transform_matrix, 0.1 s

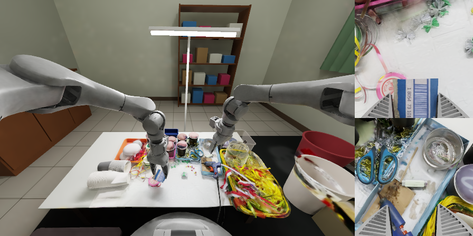R 589 -211 129, 24 2 -97, 47 -88 10, 66. L 452 115 77, 0 0 -100, -30 -95 0, 61. Base. Camera 35 25 673, 86 0 -50, 1 -100 1
right matrix: 0.848 0.470 0.244 0.589 0.480 -0.877 0.022 -0.211 0.224 0.099 -0.970 0.129; gripper: 0.066
left matrix: 0.953 -0.302 -0.004 0.452 -0.302 -0.953 -0.001 0.115 -0.004 0.003 -1.000 0.077; gripper: 0.061
base: 0.000 0.000 0.000

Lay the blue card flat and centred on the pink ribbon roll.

right matrix: 0.850 0.470 0.237 0.585 0.480 -0.877 0.021 -0.212 0.217 0.096 -0.971 0.126; gripper: 0.067
left matrix: 0.953 -0.303 0.000 0.456 -0.303 -0.953 -0.005 0.127 0.002 0.004 -1.000 0.074; gripper: 0.052
